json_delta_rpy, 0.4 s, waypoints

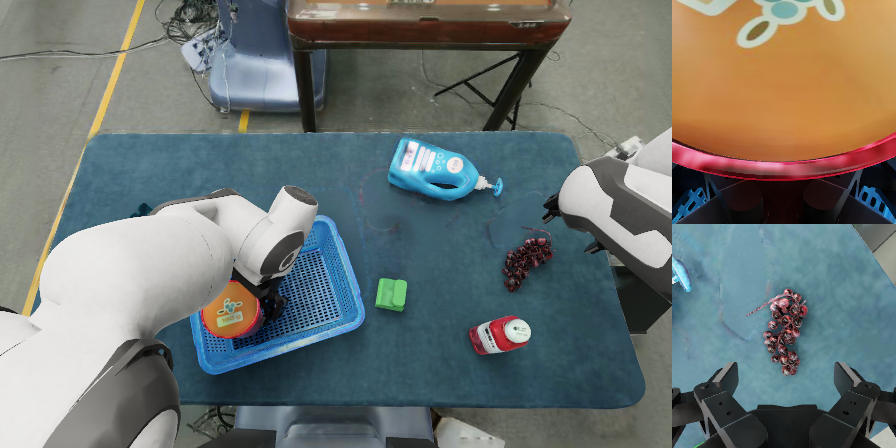R 532 -468 186, 0 0 -100, -65 -76 0, 85. L 378 186 24, -54 39 -75, 60 80 -1, 78. Camera 253 -31 859, 38 3 -92, 5 -100 -2

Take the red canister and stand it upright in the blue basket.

{"right": {"position": {"x": -0.2, "y": 0.1, "z": -1.0}, "rotation": {"roll": 0.3, "pitch": 0.2, "yaw": -0.1}}, "left": {"position": {"x": 8.9, "y": -3.7, "z": -3.6}, "rotation": {"roll": -0.7, "pitch": -1.7, "yaw": -0.2}, "grip": 0.45}}
